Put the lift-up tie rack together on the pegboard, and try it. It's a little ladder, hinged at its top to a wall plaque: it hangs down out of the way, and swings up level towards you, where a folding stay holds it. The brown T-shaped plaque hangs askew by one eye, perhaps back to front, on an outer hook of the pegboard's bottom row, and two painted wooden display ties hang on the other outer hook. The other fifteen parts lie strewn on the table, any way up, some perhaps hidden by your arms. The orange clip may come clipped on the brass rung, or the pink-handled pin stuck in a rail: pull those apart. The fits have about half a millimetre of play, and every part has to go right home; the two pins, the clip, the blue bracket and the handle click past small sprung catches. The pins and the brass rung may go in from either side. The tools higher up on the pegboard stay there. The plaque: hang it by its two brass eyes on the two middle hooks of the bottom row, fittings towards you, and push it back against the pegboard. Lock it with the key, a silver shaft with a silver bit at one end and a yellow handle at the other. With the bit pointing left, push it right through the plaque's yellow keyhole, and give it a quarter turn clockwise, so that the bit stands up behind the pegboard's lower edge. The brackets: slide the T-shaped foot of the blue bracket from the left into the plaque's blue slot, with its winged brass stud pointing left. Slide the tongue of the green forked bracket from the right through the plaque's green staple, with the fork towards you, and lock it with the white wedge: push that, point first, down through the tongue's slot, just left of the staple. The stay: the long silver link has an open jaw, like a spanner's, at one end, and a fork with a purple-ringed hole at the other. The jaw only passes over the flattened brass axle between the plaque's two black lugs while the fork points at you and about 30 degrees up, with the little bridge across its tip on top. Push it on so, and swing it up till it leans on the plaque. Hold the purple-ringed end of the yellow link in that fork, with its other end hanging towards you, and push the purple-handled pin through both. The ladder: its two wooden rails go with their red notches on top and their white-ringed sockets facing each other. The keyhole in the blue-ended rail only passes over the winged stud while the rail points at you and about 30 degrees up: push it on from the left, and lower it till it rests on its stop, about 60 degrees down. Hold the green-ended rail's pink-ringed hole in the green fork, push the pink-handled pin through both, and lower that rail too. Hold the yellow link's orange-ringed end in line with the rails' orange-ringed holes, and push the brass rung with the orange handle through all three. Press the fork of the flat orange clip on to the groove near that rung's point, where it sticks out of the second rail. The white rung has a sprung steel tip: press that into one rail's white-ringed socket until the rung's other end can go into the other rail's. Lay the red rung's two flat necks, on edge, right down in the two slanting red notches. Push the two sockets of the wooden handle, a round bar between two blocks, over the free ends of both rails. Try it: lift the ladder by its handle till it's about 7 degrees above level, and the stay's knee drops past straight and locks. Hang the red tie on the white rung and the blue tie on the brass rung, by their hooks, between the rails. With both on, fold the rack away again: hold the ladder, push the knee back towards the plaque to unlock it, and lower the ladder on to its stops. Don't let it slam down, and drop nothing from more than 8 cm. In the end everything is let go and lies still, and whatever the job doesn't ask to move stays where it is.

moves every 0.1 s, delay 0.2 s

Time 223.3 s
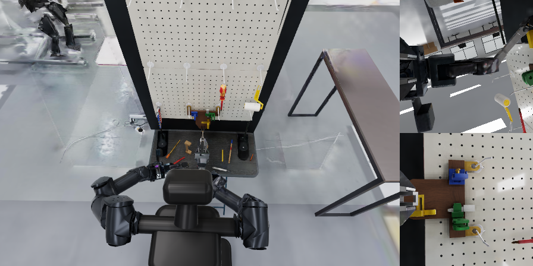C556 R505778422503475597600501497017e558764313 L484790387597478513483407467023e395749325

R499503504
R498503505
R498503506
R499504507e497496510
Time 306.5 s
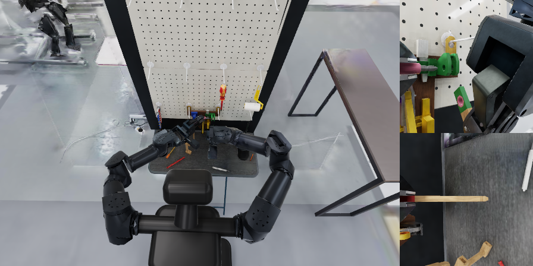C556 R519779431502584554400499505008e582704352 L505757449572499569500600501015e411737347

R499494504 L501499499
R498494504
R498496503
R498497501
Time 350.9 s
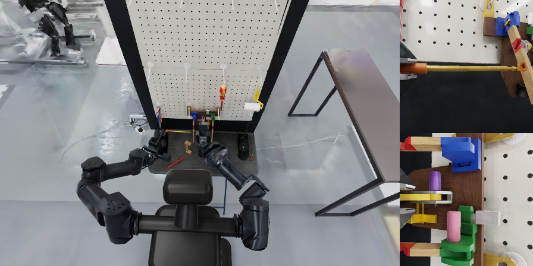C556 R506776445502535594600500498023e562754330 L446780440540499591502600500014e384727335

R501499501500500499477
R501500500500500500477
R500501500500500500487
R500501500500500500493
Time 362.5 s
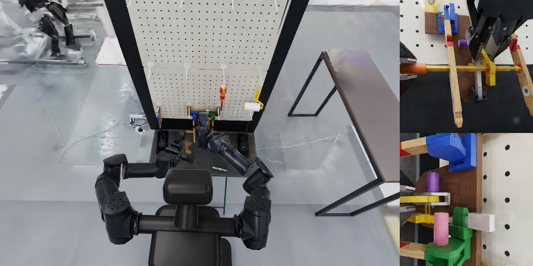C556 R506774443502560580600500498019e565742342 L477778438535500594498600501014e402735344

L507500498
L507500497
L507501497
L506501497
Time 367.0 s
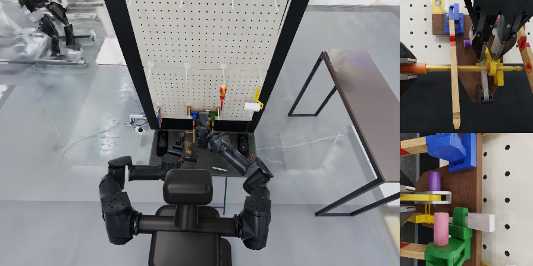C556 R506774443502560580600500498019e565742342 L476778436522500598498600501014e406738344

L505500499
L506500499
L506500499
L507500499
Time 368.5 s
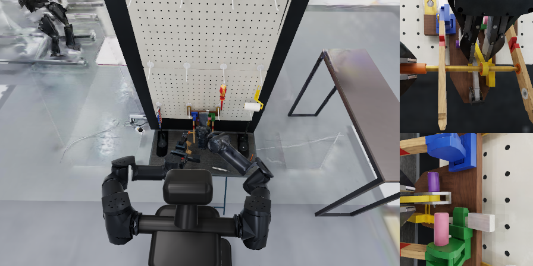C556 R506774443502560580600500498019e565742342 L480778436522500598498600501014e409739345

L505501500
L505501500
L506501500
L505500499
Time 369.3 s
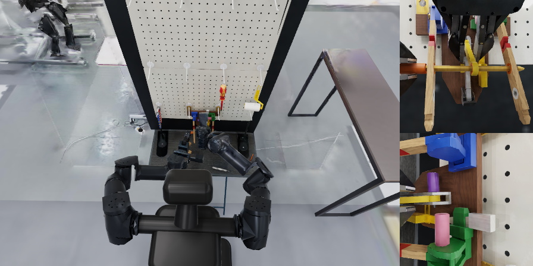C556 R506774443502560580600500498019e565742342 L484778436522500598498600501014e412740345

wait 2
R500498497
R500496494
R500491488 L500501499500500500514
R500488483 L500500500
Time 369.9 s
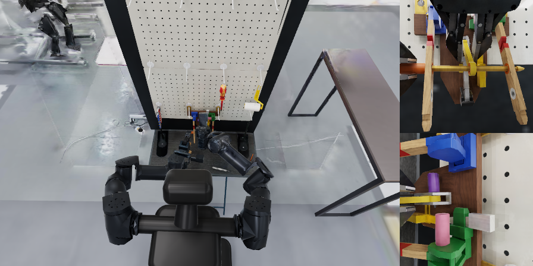C556 R506773442502560580600500498019e566742341 L484778436522500598498600501014e413740345

R506491481 L500500500500500500507
R512498480501501500500
R523510482502502499500 L499499498
R527518484502502500500 L499499495
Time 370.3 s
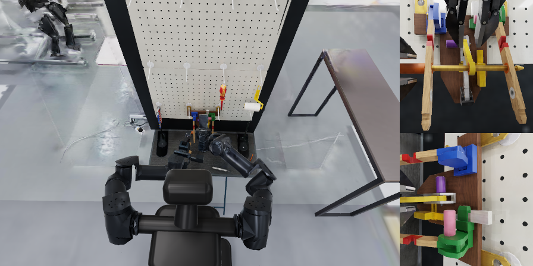C556 R508769435502559580600500497019e570744338 L484778436522500598498600501024e413740345

R525519488 L498500494
R524519489501501499500 L497500491
R527519490502502499500 L497500488
R530523488502502499500 L497501485
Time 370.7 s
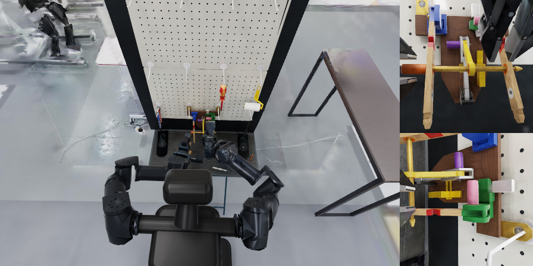C556 R517775430504557582600500495019e578747330 L484778434522500598498600501023e412740345

R529524488501502500500 L497501485
R529525488500503500500 L497501486
R529524490500503499500 L497500486
R529524491499504500500 L498501490
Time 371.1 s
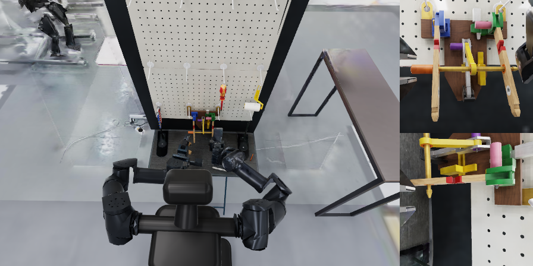C556 R529784426508555583600499491019e585748322 L483778429522500598498600501023e409741343

R530525493499505500500e507506482 L499501493
R531526494498505500500e505506483 L499500494
R518517495498503501500 L499500496
R519516496499504500500 L499501498
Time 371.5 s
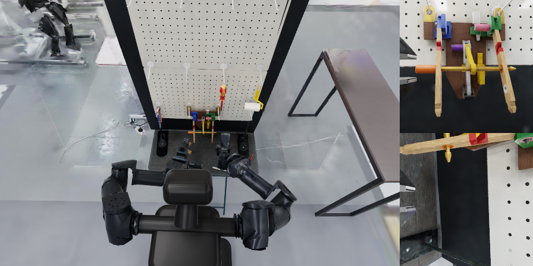C556 R540793423512556582599499486019e589750316 L482778426522500598498600501023e408742342

R524519496499505501500
R531526494498505500500
R520516496498503500500
R519516496498503500500
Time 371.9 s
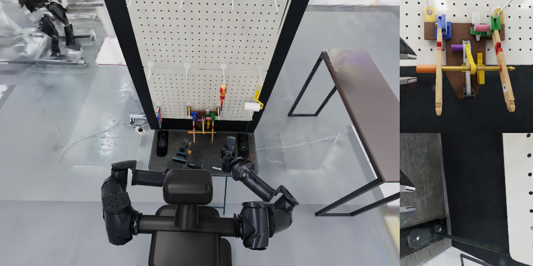C556 R549800422516557581598500480019e591750312 L482778425522500598498600501023e408742342

R524519497499504501500
R531526494498506500500
R520517496498504500500
R518516496499503500500
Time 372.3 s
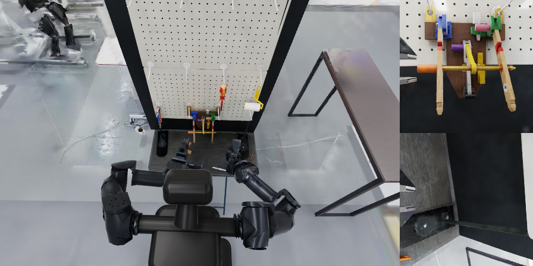C556 R558808420520559578597500475019e592751309 L482778425522500598498600501023e408742342

R524519497499504501500
R531526494498506500500
R520515496499504500500
R518515496498503501500
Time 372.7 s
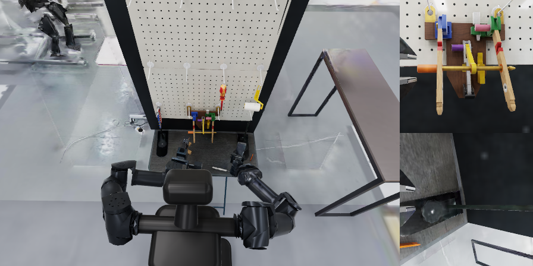C556 R567815419524560576595501469019e592751307 L482778425522500598498600501023e408742342

R523519496498504501500
R529523495498505500500e495506494
R518516496499503500500e495506495
R514514496499503501500
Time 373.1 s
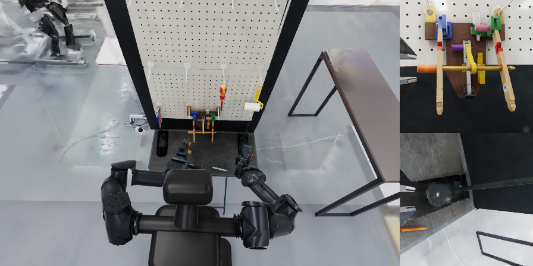C556 R576822418528562574594500465019e592752306 L482778425522500598498600501023e408742342

R514513497499503501500
R515513497499503500500
R511510498499503501500
R509509498
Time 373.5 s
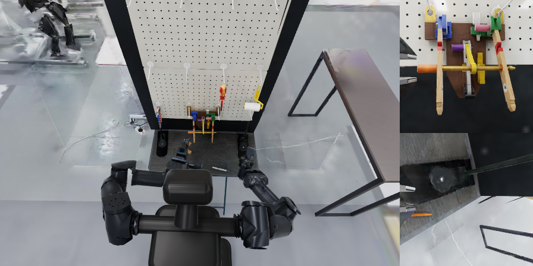C556 R582827417530563572592500461019e591753305 L482778425522500598498600501023e408742342

R508506499
R507506498500501500500
R506505499
R505506498499502500500
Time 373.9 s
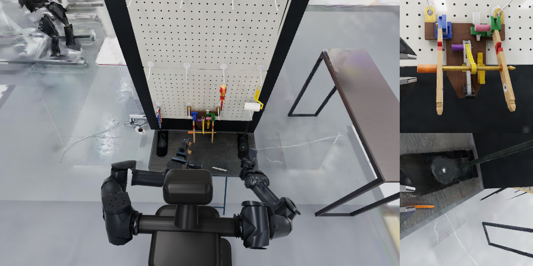C556 R585830416531563571591501459019e590754305 L482778425522500598498600501023e408742342

R505505499
R504503500
R502501501
hold
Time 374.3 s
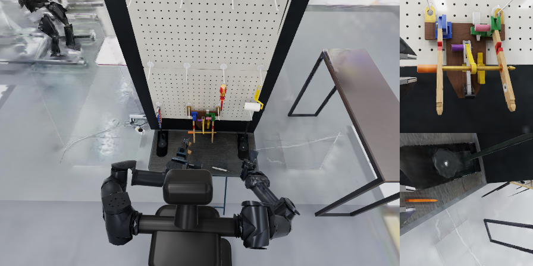C556 R587832415532564569591500458019e589754305 L482778425522500598498600501023e408742342

hold
R500499502
R500499502
hold
hold
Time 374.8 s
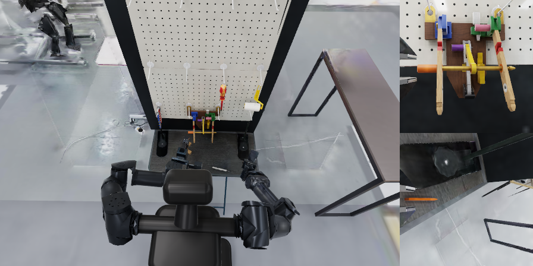C556 R587832415532564569591500458019e589754306 L482778425522500598498600501023e408742342

hold
R501503503
R502507505
R503511507
R503513508
R503511507
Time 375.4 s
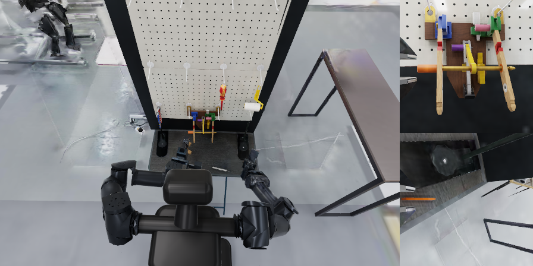C556 R588834417532564570591501458019e587755307 L482778425522500598498600501023e408742342

R502508505
R501506505
R501506505
R501506505
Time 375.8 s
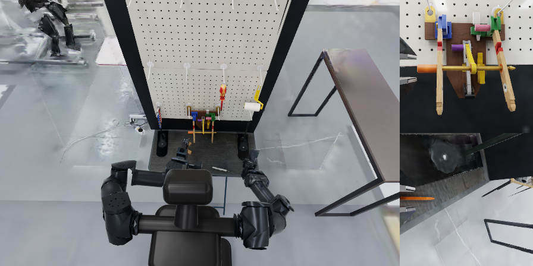C556 R590838420532564570590501457019e584756311 L482778425522500598498600501023e408742342

R501506504
R500504503
R500503503
R501503503
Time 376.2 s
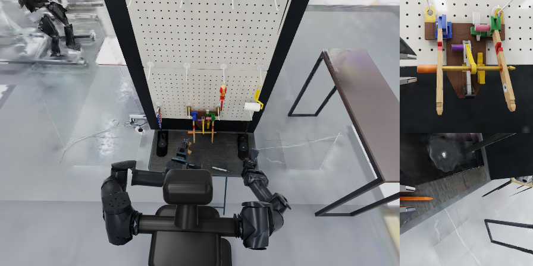C556 R590840422532564570590501457019e582756313 L482778425522500598498600501023e408742342

R500502501
hold
R499500500500500500481
R499500500500500500481
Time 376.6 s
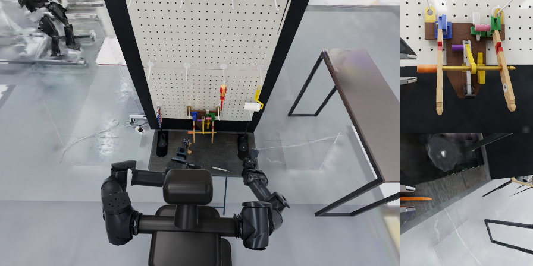C556 R591841422532564570590501457019e581756314 L482778425522500598498600501023e408742342

R499500500500500500490
hold
hold
hold
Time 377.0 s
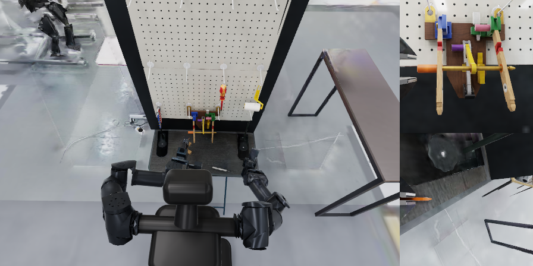C556 R590841422532564570590501457004e581756314 L482778425522500598498600501023e408742342

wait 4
R500496499
R500492498
R502484496
R502478494
R494471495501498500497
R486469495501496500497
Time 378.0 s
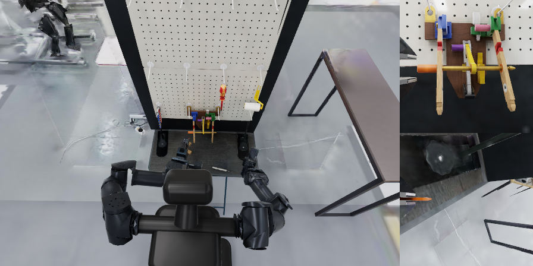C556 R589834422532564570590501457004e585754311 L482778425522500598498600501023e408742342

R473468496501494500497
R464468497501493500497
R458468497501491500497
R457468497501491500497
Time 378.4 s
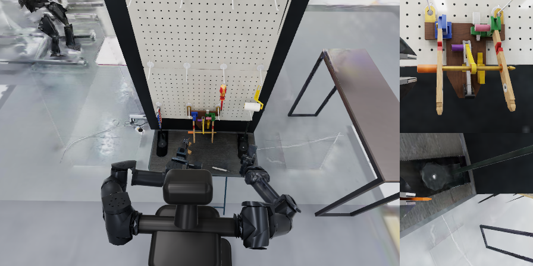C556 R581823421528563572593501463004e591752308 L482778425522500598498600501023e408742342

R457467497501491500497e500501498
R455466499502491500497e497502500
R456466499502492500497
R455467499501491500497
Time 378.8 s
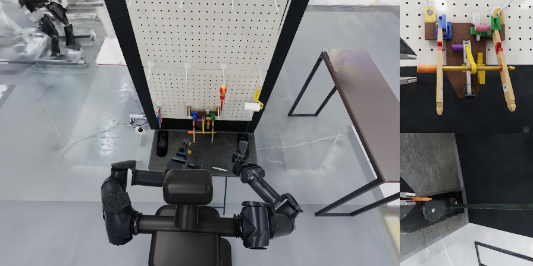C556 R561808419518562576597501476004e592751307 L482778425522500598498600501023e408742342

R454465501502491501497
R454464501502491501497
R454465500502491500497
R454464501503491500497
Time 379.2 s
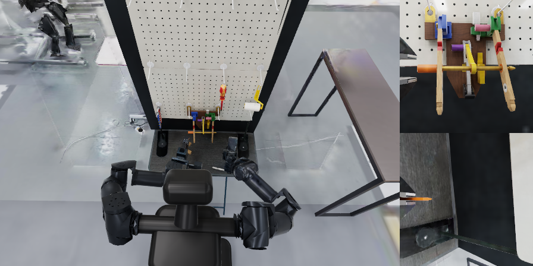C556 R542795419508561579599502488004e590751311 L482778425522500598498600501023e408742342

R459469503502492501497
R466473505501493501497e484503515
R481482507501496500497e487503511
R491490508
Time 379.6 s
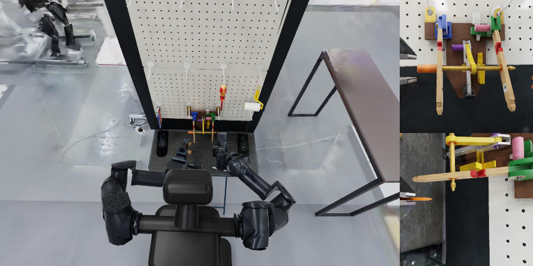C556 R526783419499560580600502500004e586751317 L482778425522500598498600501023e408742342

R498496508
R498497507
R499498505
R500500504
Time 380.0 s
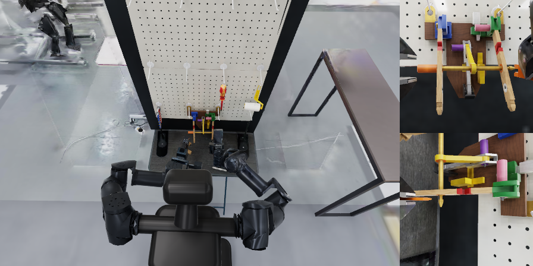C556 R523780422498559581600502501004e583752319 L482778425522500598498600501023e408742342

R501501505
R500501504
R500500502
hold
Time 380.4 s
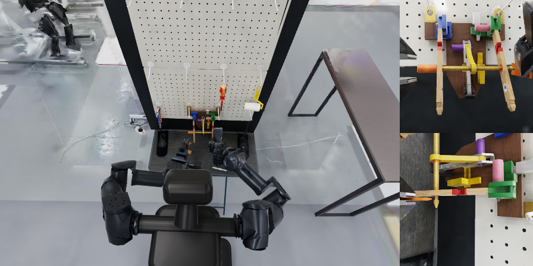C556 R523780423498559581600502501004e582751321 L482778425522500598498600501023e408742342

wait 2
R500501502
R500501504501500500497
R499500504
R499500503501501499497
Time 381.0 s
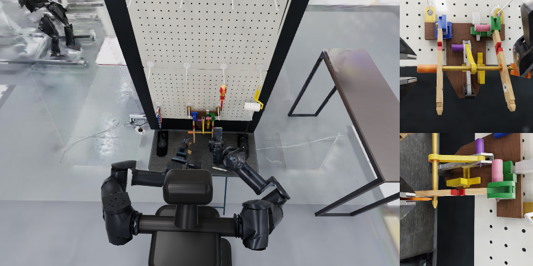C556 R523780424498559581600502501004e582751321 L482778425522500598498600501023e408742342

R499499503
R499500502
R501500504
R501500505
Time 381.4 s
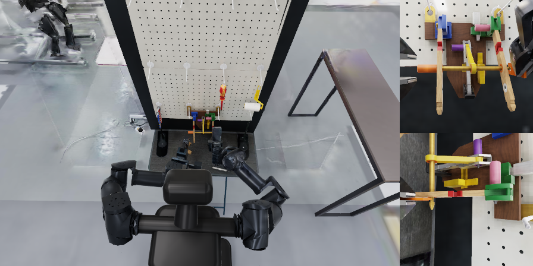C556 R522780425499558581600501500004e581751322 L482778425522500598498600501023e408742342

R500499506
R500499506
R500500507
R500500508
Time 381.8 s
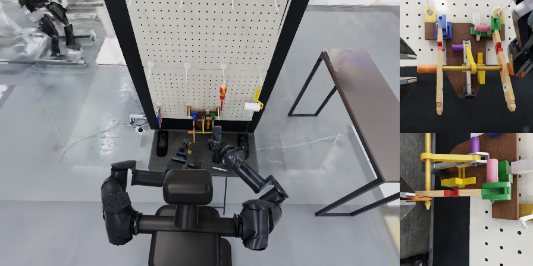C556 R522780427499558581600501500004e580751323 L482778425522500598498600501023e408742342

R500499506
R501499505
R500500505
R500499503
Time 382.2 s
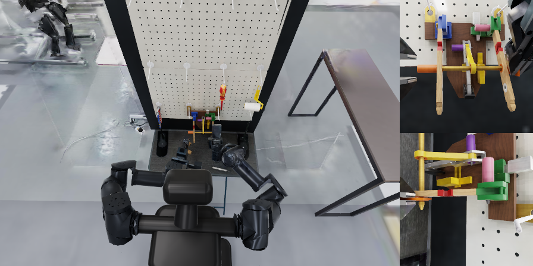C556 R522780429499558581600501500004e579751325 L482778425522500598498600501023e408742342

R501498502
R501498502
R501498502
R501498502
R501498502
R502498502
R502498502
R501498502
R501498502
R502498502
R502498502
R502498502
R501498503
R501499504
R501499504
R500499505
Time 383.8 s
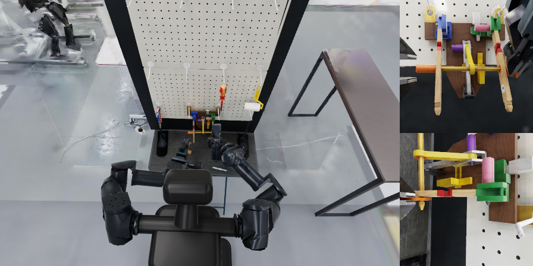C556 R522780430499559581600501500004e579751325 L482778425522500598498600501023e408742342

R501498503
R501498501
R502498499
R502498497
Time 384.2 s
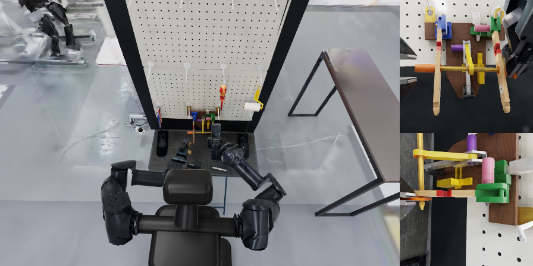C556 R522781430499559581600501501004e578751325 L482778425522500598498600501023e408742342

R502499496
R502499496
R502500498
R502501499
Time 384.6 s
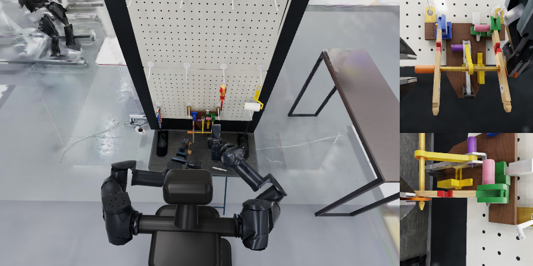C556 R522780429499558582600501500004e579751325 L482778425522500598498600501023e408742342

R502501499
R501501499
R501501499
R501501499
R501501499
R501501499
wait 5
R500500499500500500514
R500500499500500500506
hold
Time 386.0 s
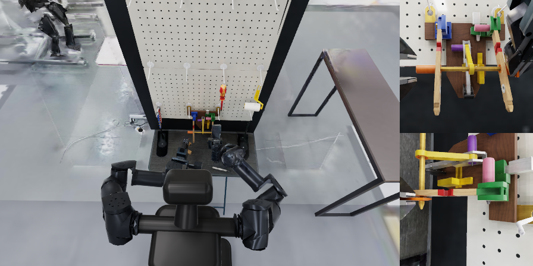C556 R522780429499558582600501500005e579751324 L482778425522500598498600501023e408742342

hold
hold
hold
hold
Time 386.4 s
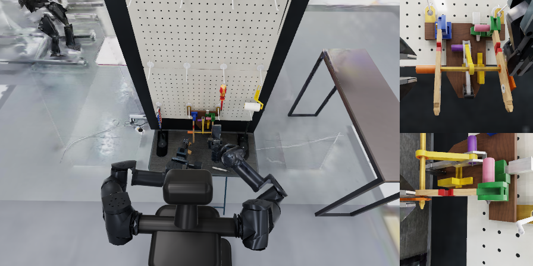C556 R522780429499558582600501500009e579751324 L482778425522500598498600501023e408742342

R500500500500500500506
R500500499500500500506
R500496495500500500505
R500493490
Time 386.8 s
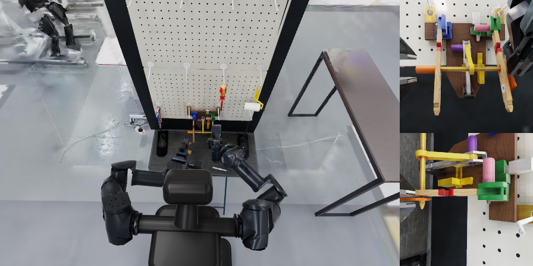C556 R522780429499558582600501500013e580751324 L482778425522500598498600501023e408742342

R500490484500499500500
R501489480499498499500
R503496482497495498500
R505503485496492497500
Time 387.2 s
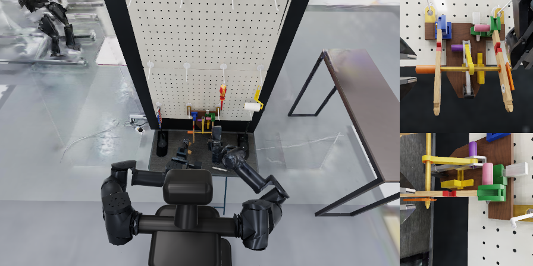C556 R522776423499559581600501501014e582750322 L482778425522500598498600501023e408742342

R508514489494488495500
R508521492493486493500
R511524494493485492505
R510524494493485493505
